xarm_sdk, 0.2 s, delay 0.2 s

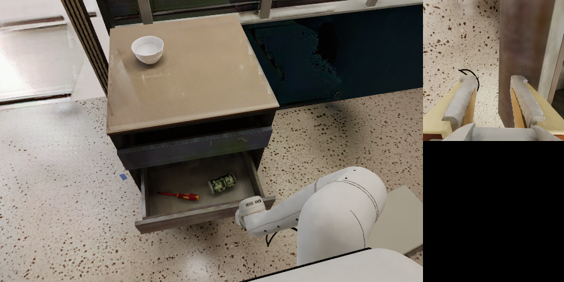R 460 -157 -393, 31 -2 -95, 95 -4 31, 49. Camera 152 48 669, 56 -13 -82, -23 -97 0
arm.set_servo_cartesian([459.8, -156.8, -393.2, 162.0, 0.2, 87.7])
arm.set_gripper_position(240)

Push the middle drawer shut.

arm.set_servo_cartesian([506.7, -156.4, -390.6, 159.3, 0.0, 87.7])
arm.set_gripper_position(248)
